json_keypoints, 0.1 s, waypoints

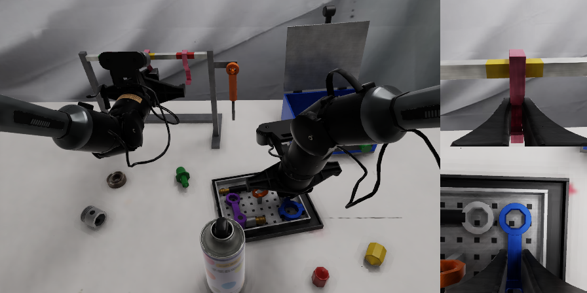R 371 -112 28, 26 5 -96, 19 -98 0, 11. L 574 154 179, 100 -4 -7, -4 -100 -1, 10. Camera 16 -12 480, 73 4 -68, 1 -100 -5
{"right": {"points": [339.1, -118.2, 143.3, 367.9, -97.0, 27.6, 373.8, -127.8, 27.7]}, "left": {"points": [454.1, 159.3, 187.0, 573.1, 139.4, 178.6, 574.3, 169.1, 179.0]}}

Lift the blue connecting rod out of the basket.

{"right": {"points": [339.2, -118.4, 139.9, 367.8, -103.5, 23.9, 371.5, -123.5, 24.0]}, "left": {"points": [453.8, 158.6, 184.3, 573.1, 144.1, 176.7, 573.8, 164.1, 176.9]}}
